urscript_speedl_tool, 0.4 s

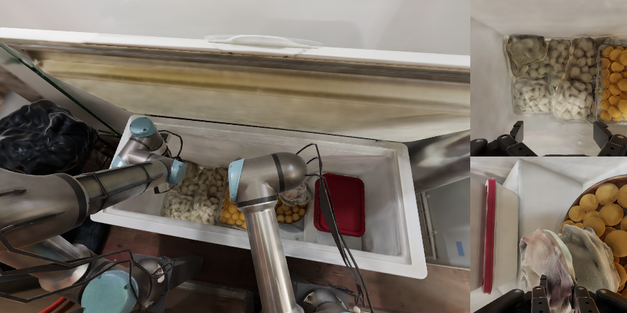R 189 1171 289, 79 56 -24, -56 82 10, 27. L -352 884 305, -2 99 -14, 99 0 -17, 88. Camera 1456, -6 92 38, 100 7 0

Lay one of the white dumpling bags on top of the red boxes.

speedl(in_tool([0.000, -0.022, -0.012, 0.03, 0.01, 0.01]), a=5) # right
rq_move(255) # right
speedl(in_tool([0.000, 0.000, 0.000, 0.00, 0.00, 0.00]), a=5) # left
rq_move(1) # left
